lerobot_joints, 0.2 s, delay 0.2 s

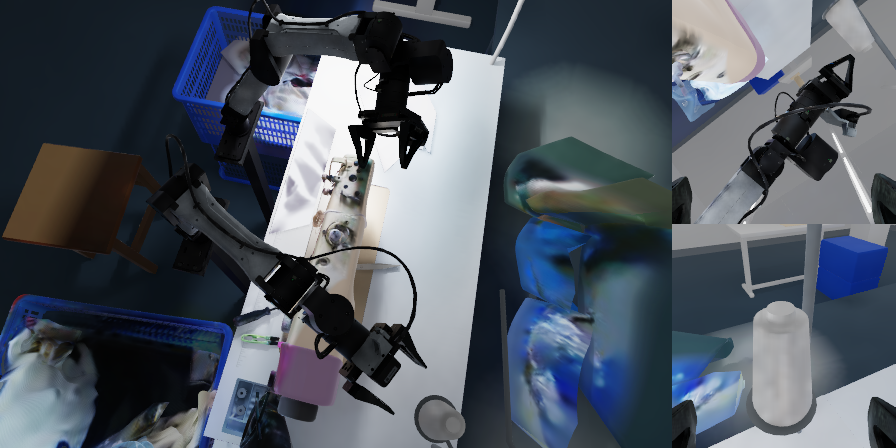R joints -26 107 94 -1 0 0, 526 -412 327, 88 -42 -23, -43 -90 0, 85. L joints -6 121 138 -79 67 -82, 417 -43 358, 8 -94 -34, 80 -14 58, 91. Camera 422 -440 1064, -8 34 -94, 97 23 0
{"right_j1.pos": -25.6, "right_j2.pos": 106.6, "right_j3.pos": 94.1, "right_j4.pos": -0.7, "right_j5.pos": -0.1, "right_j6.pos": 0.0, "right_grip.pos": 87, "left_j1.pos": -6.3, "left_j2.pos": 120.5, "left_j3.pos": 137.6, "left_j4.pos": -78.8, "left_j5.pos": 67.4, "left_j6.pos": -82.0, "left_grip.pos": 92}

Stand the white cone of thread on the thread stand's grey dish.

{"right_j1.pos": -25.7, "right_j2.pos": 106.3, "right_j3.pos": 94.1, "right_j4.pos": -0.7, "right_j5.pos": -0.1, "right_j6.pos": 0.1, "right_grip.pos": 87, "left_j1.pos": -6.3, "left_j2.pos": 120.5, "left_j3.pos": 137.6, "left_j4.pos": -78.8, "left_j5.pos": 67.4, "left_j6.pos": -82.0, "left_grip.pos": 93}
